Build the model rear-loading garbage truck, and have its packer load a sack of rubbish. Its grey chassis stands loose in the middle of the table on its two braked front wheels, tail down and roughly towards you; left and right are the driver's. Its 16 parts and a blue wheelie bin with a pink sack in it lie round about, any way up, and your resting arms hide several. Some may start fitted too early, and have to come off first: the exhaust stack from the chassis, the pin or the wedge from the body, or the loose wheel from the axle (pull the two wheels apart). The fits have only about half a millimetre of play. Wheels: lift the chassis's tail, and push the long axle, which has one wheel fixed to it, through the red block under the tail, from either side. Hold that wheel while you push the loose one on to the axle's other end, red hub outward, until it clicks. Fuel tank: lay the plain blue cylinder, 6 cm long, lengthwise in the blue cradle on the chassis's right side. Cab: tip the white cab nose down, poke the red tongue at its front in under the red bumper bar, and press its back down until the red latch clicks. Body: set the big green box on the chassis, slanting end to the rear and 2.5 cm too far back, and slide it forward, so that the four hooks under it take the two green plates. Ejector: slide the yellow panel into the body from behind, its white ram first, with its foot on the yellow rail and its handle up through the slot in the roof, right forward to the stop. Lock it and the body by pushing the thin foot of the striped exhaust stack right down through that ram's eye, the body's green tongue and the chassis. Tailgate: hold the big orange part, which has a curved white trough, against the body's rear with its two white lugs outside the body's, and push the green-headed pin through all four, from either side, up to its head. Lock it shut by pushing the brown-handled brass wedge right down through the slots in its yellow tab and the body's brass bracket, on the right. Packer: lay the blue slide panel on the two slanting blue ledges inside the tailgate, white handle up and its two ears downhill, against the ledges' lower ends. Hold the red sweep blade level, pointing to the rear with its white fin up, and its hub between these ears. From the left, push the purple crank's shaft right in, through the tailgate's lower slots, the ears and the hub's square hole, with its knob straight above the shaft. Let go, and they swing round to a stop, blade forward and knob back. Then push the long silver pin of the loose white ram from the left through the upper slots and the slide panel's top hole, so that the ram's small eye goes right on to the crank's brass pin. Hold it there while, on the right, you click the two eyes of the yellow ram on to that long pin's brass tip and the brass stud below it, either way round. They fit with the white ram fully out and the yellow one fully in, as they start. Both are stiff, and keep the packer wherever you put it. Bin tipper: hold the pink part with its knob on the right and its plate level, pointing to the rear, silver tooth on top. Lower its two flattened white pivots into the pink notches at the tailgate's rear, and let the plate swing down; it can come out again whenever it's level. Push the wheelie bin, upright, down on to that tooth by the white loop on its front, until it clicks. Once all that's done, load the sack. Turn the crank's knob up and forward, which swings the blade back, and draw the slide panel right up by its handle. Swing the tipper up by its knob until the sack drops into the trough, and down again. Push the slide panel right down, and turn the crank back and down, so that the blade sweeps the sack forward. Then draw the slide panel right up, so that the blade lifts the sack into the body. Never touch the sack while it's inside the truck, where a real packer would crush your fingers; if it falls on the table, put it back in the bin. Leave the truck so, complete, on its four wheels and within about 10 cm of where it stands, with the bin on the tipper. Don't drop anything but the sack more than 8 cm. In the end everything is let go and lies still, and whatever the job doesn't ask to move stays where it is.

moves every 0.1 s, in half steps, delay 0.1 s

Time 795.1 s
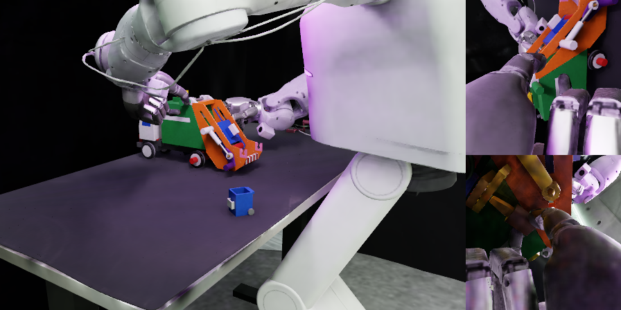C516 R488559547452521415587497451016e599513574 L467543498577544546438567540025e487491393

Re507508495
R502504499
hold
hold
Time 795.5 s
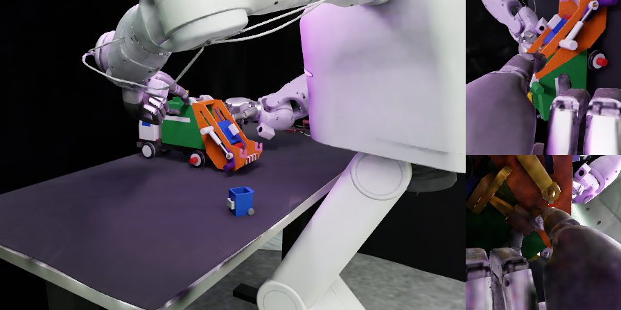C516 R488559547452521414587496451016e599513574 L467543498577544546438567540025e487491393

hold
R501500497
R501498497502502499490
hold
